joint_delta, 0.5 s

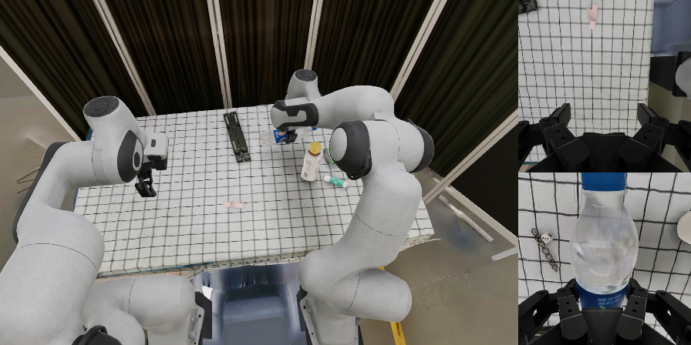R joints -24 35 29 -109 -15 141 53, 635 -183 91, 3 12 -99, -100 -7 -4, 53. L joints 1 -40 0 -153 0 113 45, 337 257 321, 1 0 -100, -100 -1 -1, 85. Camera -109 -39 1114, 49 -2 -87, -7 -100 -2

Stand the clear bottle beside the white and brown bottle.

R682340395374243446760460
